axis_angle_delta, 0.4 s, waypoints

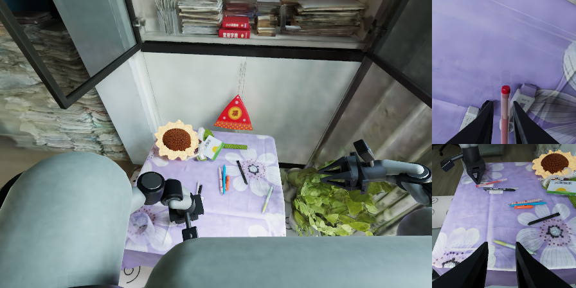R 386 -252 227, 15 91 -38, 99 -16 0, 26. L 338 153 48, 1 2 -100, -25 97 1, 19. Base. Camera 63 62 692, 70 -1 -72, -1 -100 0

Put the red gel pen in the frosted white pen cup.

right position: 0.0 0.0 0.0
left position: -0.1 0.0 -2.6; rotation: -0.80 0.58 -0.13 0.5; gripper: 2.0
